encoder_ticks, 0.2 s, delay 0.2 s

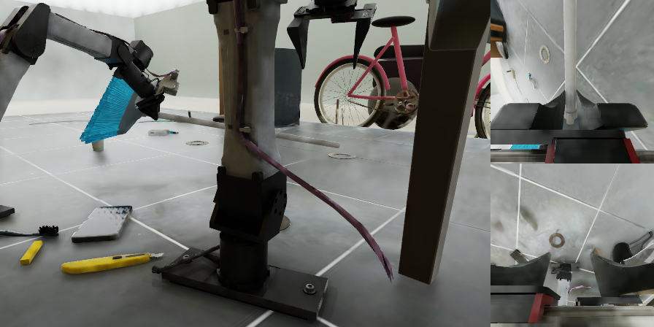R joints -11 86 110 -88 -4 -9, 273 -358 302, 44 -1 -90, -2 -100 0, 87. L joints -6 121 108 -33 10 69, 568 255 155, 66 -24 -71, -75 -27 -60, 21. Camera -363 -467 263, 89 38 -24, 39 -92 0
1921,3028,3305,1044,2000,1943,87,1980,3428,3272,1677,2158,2837,21

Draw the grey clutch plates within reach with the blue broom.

1921,3028,3305,1044,2000,1943,87,1961,3544,3465,1570,2119,2865,0
